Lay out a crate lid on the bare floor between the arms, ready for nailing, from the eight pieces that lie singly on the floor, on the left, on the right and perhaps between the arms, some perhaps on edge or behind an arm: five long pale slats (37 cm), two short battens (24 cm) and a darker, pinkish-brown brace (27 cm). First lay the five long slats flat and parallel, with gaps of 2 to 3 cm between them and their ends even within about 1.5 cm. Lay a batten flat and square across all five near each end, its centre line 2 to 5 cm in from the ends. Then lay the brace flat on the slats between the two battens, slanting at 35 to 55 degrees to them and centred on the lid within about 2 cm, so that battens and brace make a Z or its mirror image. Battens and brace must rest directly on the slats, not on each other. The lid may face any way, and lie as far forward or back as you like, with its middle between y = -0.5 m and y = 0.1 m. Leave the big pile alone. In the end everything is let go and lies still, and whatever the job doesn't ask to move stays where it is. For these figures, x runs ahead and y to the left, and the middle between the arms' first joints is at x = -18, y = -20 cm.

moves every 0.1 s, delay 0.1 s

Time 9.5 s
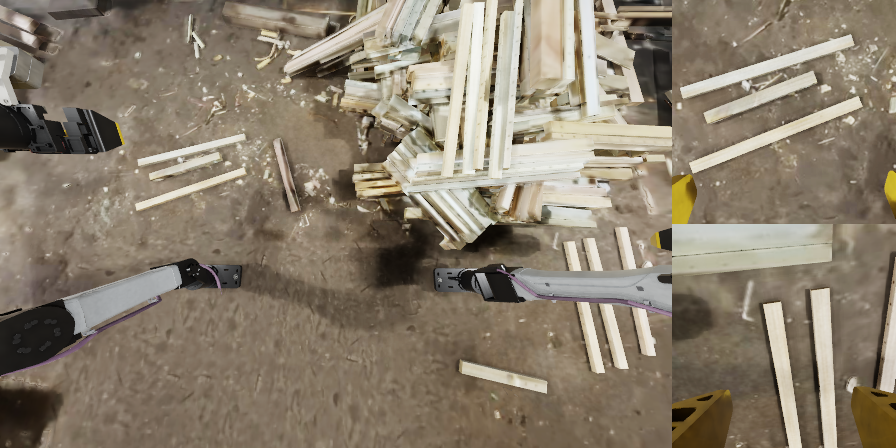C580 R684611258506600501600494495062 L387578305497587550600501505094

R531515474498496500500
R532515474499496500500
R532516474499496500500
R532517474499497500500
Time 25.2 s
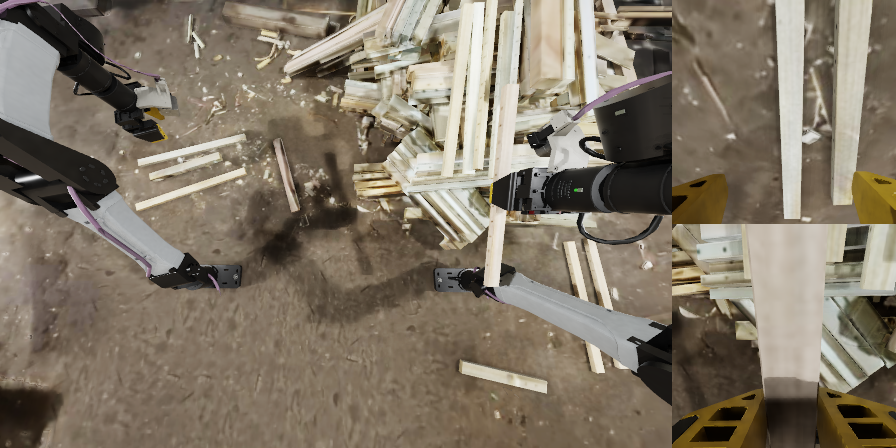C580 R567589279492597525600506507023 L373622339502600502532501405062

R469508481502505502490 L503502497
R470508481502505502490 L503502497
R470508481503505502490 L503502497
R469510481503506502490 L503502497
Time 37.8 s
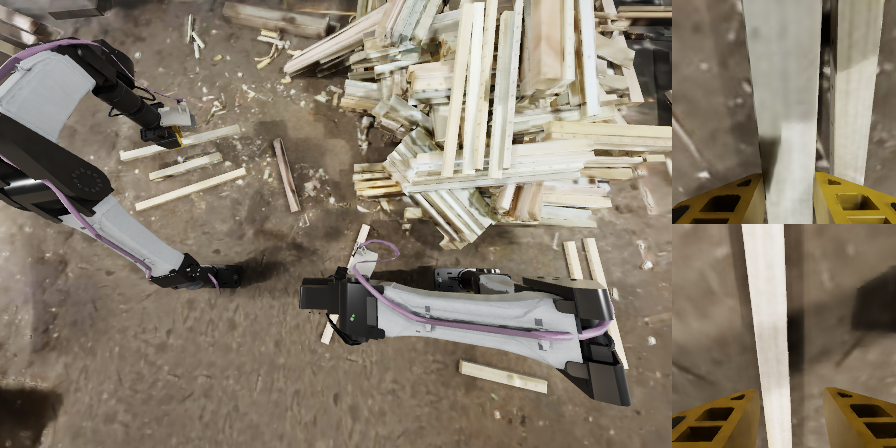C580 R505638234505600496594494466033 L376635336503600501531500405023

R495488500500500504500
R495488500500500504500 L500502500
R495488499500500504500 L500502500
R495488499500500504500
R496489500500500504500 L500502500
R497491499 L500502500
R497492499
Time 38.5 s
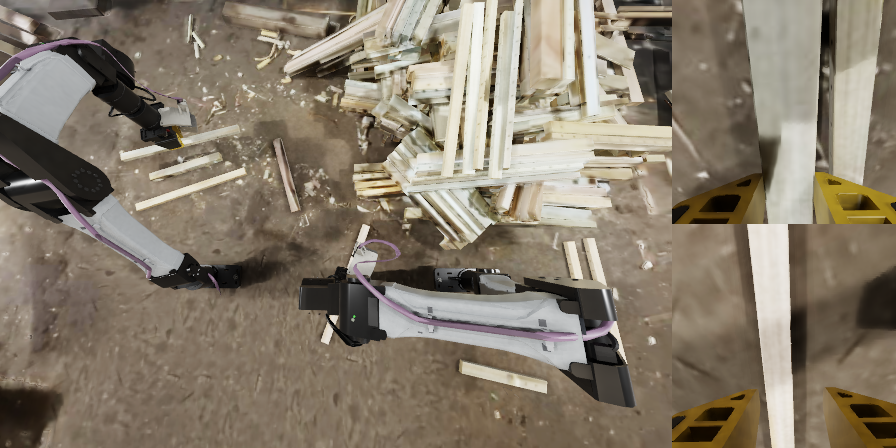C580 R504637234504600496594495466033 L376635336503600501531500405023

R497492500
R497492499 L499502500
R497492499
R497492499 L499502500
R497492499
R497492500 L499502500
R497493500
R498495499
R499498499
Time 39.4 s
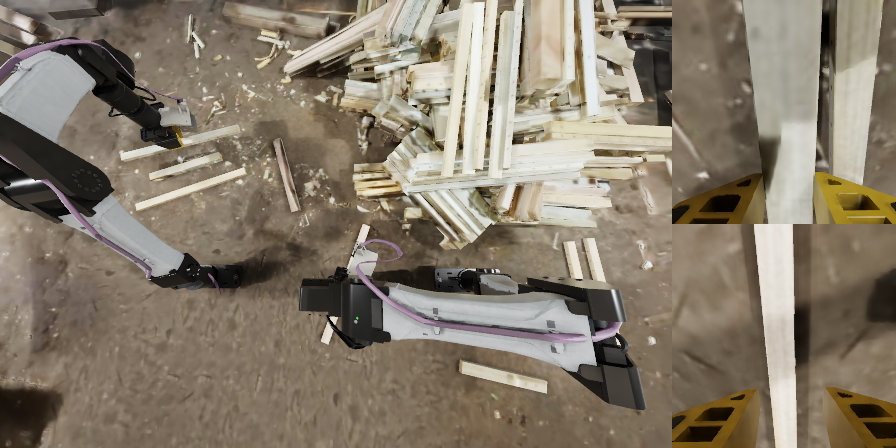C580 R503636234502600496594497466033 L376635336503600501531500405023

R499498499
R500498500
R499498500
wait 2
R503494501500500500529 L504497498
R507489504500499500529 L508493495
R516483507500499500516 L516488490499498500490
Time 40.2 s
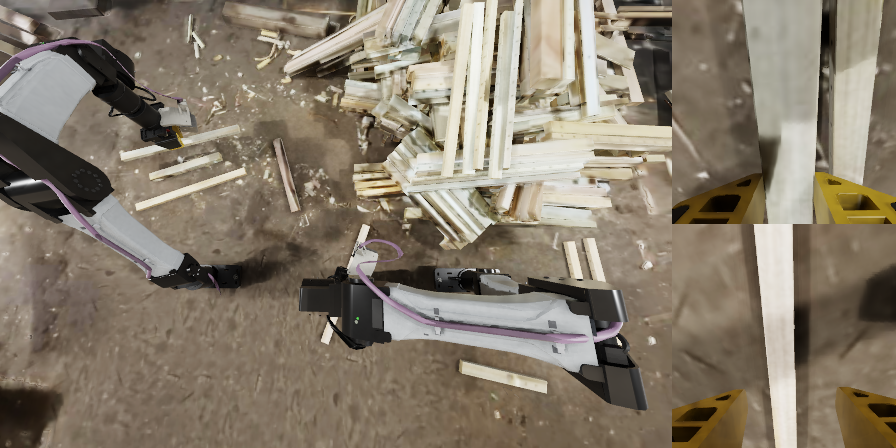C580 R504635234502600496594497466061 L376635336503600501531500405023

R522479510 L524483485498496500490
R532478512500498498500 L532480478498493500490
R540482512500497495500 L536480473498492500490
R545486512500496493500 L537483470497490500490
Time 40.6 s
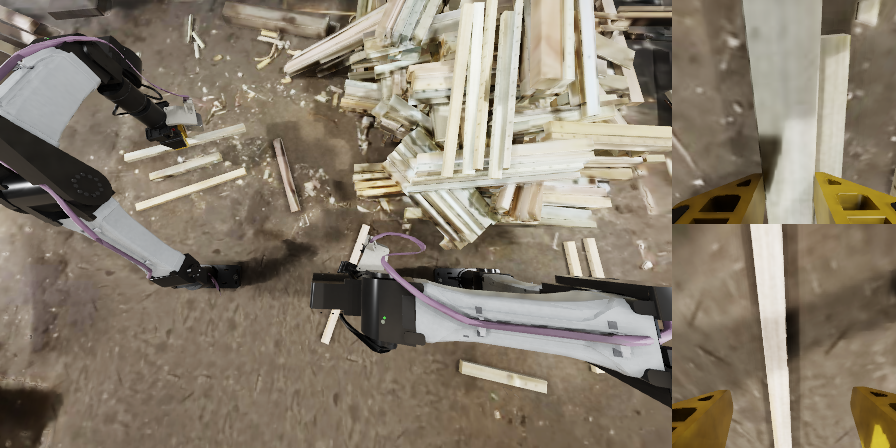C580 R510626238498600496594500466061 L385631333502600500534499406023

R546488512501496493500 L536486470497488500490
R546490511501495494500 L535490470497487500490
R546490511500495494500 L534493469496486500490
R547491512500495494500 L534494468497486501490
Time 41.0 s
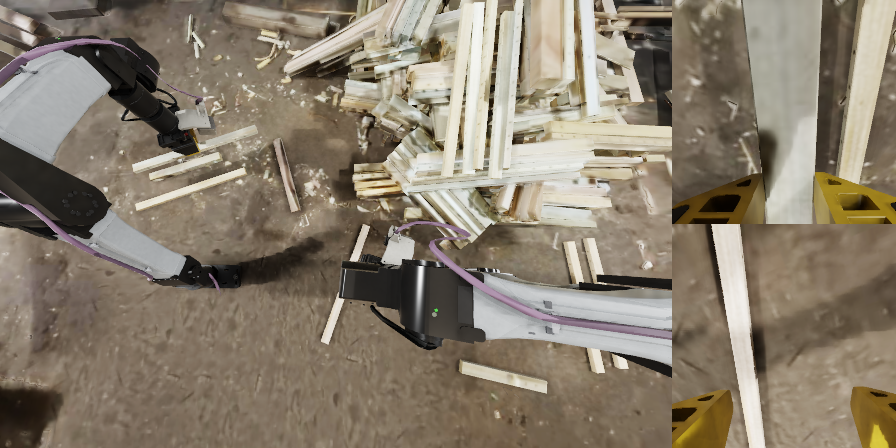C580 R523620241500600497595498468061 L397628325502600498542497409023

R547493512500495494500 L534494469497486501490
R548495511500494495500 L534495468498486501490
R547496510500494495500 L533495469499485501490
R547496509500494496500 L533496469499485501490
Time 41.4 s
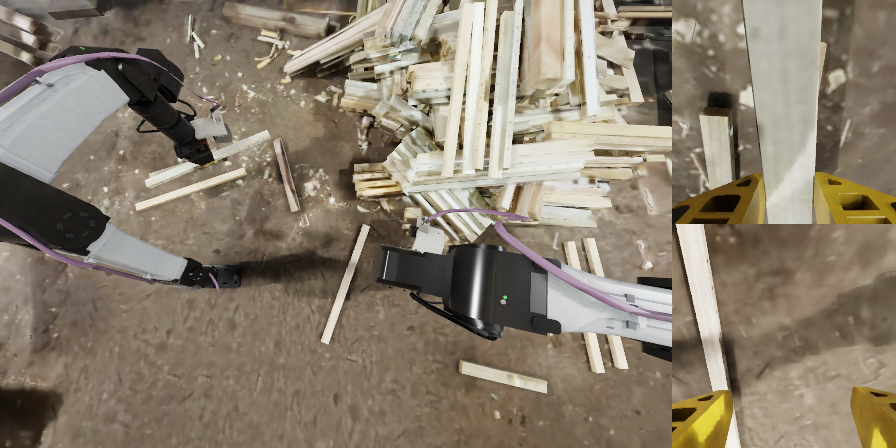C580 R536615246501600497595498470061 L409627316501600496551496414023

R546497509500493496500 L533497471500485501490
R547498509500493497500 L534498473501485501490
R546499509500493497500 L534499473502485500490
R546500509500492499500 L534499474502484500490
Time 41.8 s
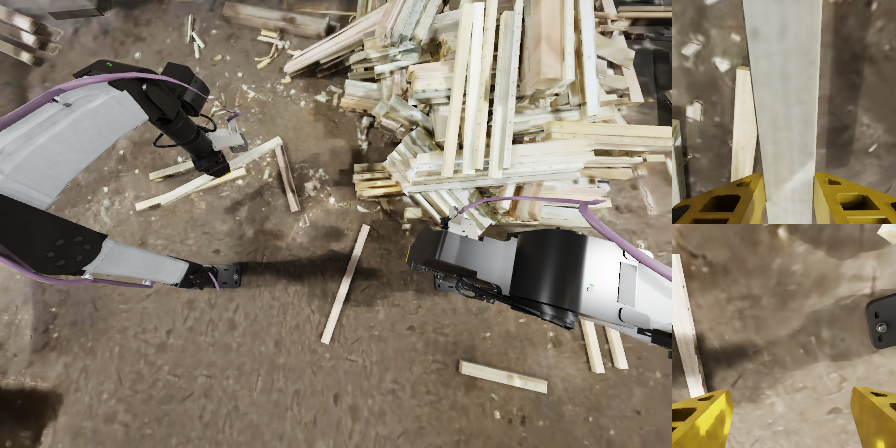C580 R550611250499600498596501472061 L421626308500600496559497420023

R545500509501492500500 L534499475503484500490
R544501509502491501500 L535498475502484500490
R543500509503490501500 L534499474502485499490
R542501509505489501500 L533498474502484499490
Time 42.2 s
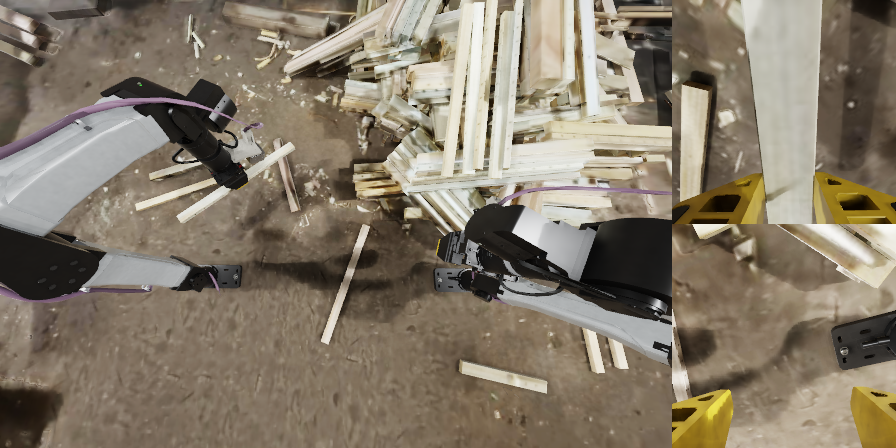C580 R564608254493600503596507474061 L433626300499600497567499426023

R541502510506488501500 L532499473502484499490
R540503509507487499500 L532498471501484499490
R538504509508486498500 L531498470501484499490
R537506507507485495500 L529498469501484500490
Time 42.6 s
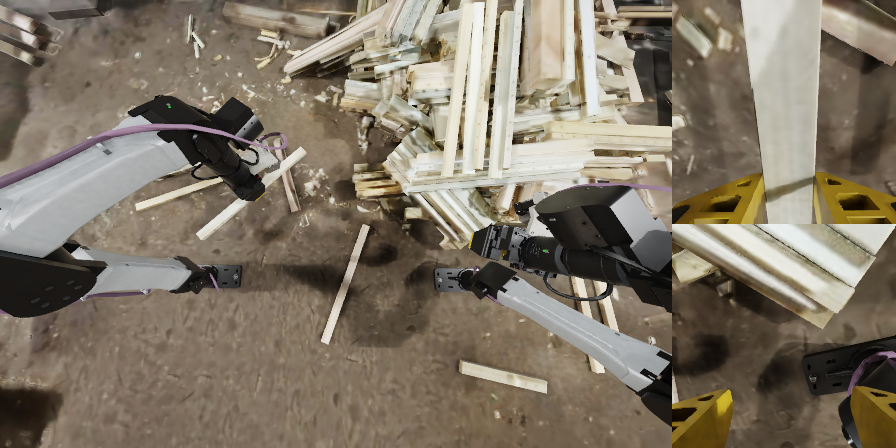C580 R580606258491599514596512475061 L445625292498600499575501434023

R536507507506484493500 L528498468500484500490
R535509504503483491500 L526498467500484500490
R535510502500482490500 L525498466500484500490
R535512499496482490500 L525498466500484500490
